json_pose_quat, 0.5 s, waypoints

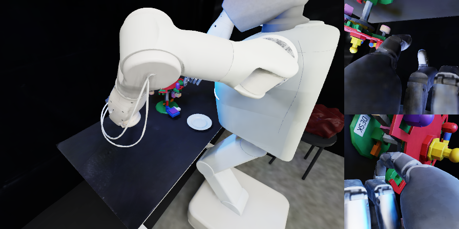R 422 -51 169, 29 59 -75, -13 80 58, 0, tips -39 -91 193, -39 -95 193, -26 -75 100, -5 -78 93, 13 -85 83. L 504 297 183, 34 -55 -77, 94 23 25, 22, tips -42 80 195, -42 109 195, -25 77 99, -4 79 94, 15 84 84. Camera -80 660 622, 51 -60 -62, -77 -64 0
{"right": {"position": [0.422, -0.051, 0.169], "rotation": [0.162, -0.013, 0.936, 0.314], "gripper": 0.000, "thumb": [-0.039, -0.091, 0.193], "index": [-0.039, -0.095, 0.193], "middle": [-0.026, -0.075, 0.100], "ring": [-0.005, -0.078, 0.093], "little": [0.013, -0.085, 0.083]}, "left": {"position": [0.504, 0.297, 0.183], "rotation": [0.326, 0.610, 0.714, -0.104], "gripper": 0.022, "thumb": [-0.042, 0.080, 0.195], "index": [-0.042, 0.109, 0.195], "middle": [-0.025, 0.077, 0.099], "ring": [-0.004, 0.079, 0.094], "little": [0.015, 0.084, 0.084]}}

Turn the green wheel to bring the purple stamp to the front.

{"right": {"position": [0.441, -0.073, 0.169], "rotation": [0.140, -0.079, 0.932, 0.325], "middle": [-0.026, -0.076, 0.100]}, "left": {"rotation": [0.326, 0.610, 0.715, -0.104], "gripper": 0.024, "index": [-0.041, 0.109, 0.195]}}
